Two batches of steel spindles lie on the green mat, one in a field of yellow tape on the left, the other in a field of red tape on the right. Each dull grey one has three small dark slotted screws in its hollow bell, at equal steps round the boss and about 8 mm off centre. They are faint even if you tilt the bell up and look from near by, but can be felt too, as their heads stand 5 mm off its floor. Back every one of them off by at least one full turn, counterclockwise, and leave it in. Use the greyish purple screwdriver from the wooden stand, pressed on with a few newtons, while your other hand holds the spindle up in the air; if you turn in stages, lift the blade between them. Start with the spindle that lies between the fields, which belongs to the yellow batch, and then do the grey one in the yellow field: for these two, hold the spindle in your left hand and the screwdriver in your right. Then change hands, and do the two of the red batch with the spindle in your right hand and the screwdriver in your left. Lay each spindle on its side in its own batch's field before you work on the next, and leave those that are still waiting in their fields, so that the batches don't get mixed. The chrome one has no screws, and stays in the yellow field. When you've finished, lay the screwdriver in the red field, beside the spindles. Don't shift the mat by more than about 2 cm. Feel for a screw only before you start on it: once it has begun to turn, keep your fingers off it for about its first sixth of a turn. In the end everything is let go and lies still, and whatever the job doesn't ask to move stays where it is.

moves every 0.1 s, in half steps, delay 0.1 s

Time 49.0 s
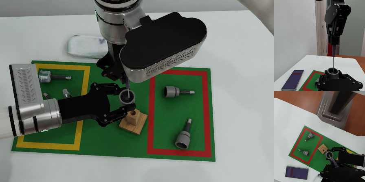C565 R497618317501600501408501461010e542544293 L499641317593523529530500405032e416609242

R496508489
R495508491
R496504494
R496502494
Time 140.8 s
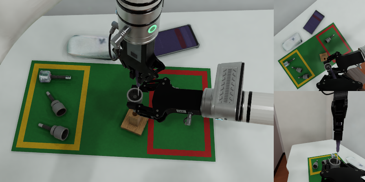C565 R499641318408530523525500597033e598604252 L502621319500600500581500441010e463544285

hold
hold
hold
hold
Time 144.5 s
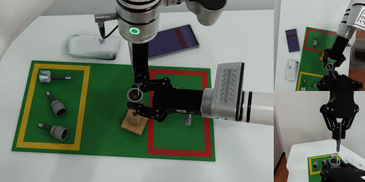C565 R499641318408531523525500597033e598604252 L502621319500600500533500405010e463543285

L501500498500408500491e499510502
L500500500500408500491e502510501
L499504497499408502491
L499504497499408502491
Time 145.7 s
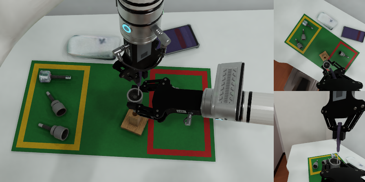C565 R499641318408530523524500597033e598604252 L503620319500600500583500556010e463544285

hold
L500488500
L500476500
L499480497
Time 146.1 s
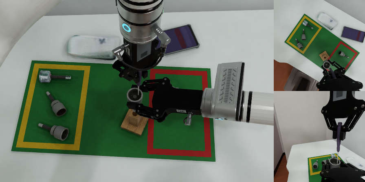C565 R499640318407530523524500597033e598604252 L502619319500600500583500556010e463544285

R502506501 L497492497
R502506501 L491498496498516499491
R501504498 L486498496498530499491
L491498496500564500491
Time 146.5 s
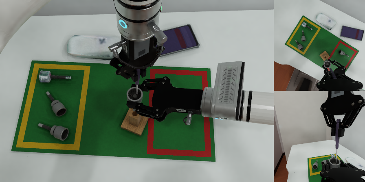C565 R499641319408530523524500597033e598604252 L501618318500600500589500546010e462543285

L495498498500594500491
L498498499500602500491
L497498501500600500491
L499498502500600500491
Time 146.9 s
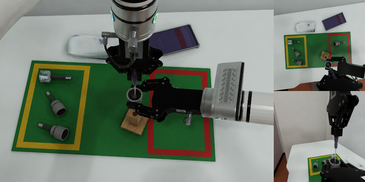C565 R499641318408530523524500597033e598604252 L501618318500600500596500473010e460543285

L497498501500602500491
L498498499500602500491
L498498499500602500491
L497498501500602500491
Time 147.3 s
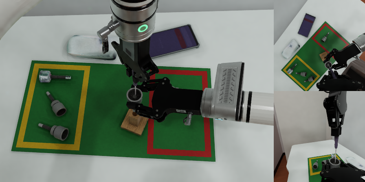C565 R499641318408530523524500597033e598604252 L501618318500600500549500413010e460543285

L497498501500600500491
L497498501499600502491
L497498501499602502491
L501498498500602500491
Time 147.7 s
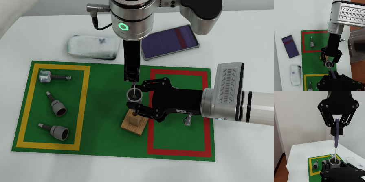C565 R499641318408530523524500597033e598604252 L500618319500600500474500404010e460543285

L501498498500602500491
L500498500500602500491
L499498502500600500491
L497498501500600500491
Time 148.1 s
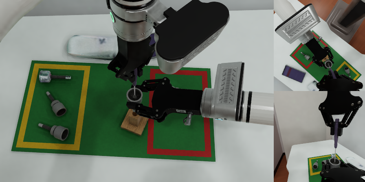C565 R499641318408530523524500597033e598604252 L500618318500600500413500450010e460543285

L498498499500602500491
L498498499500602500491
L499498502500602500491
L499498502500602500491
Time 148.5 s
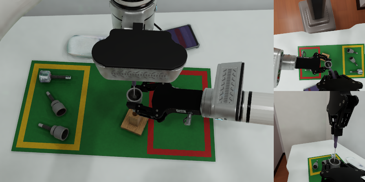C565 R499641318408530523524500597033e598604252 L500618318500600500404500526010e460543285

L499498502500600500491
L500498500500602500491
L498498499500602500491
L498498499500602500491
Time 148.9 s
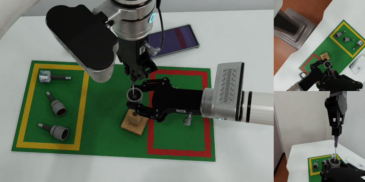C565 R499641318408530523524500597033e598604252 L500618318500600500450500587010e460543285

L497498501500602500491
L497502503500556500491
L495506502500510500491
L497508503
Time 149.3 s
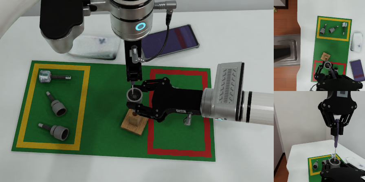C565 R499641318408530523524500597033e598604252 L500619319500600500492500600010e460544285

L499508502
L500504500
hold
hold
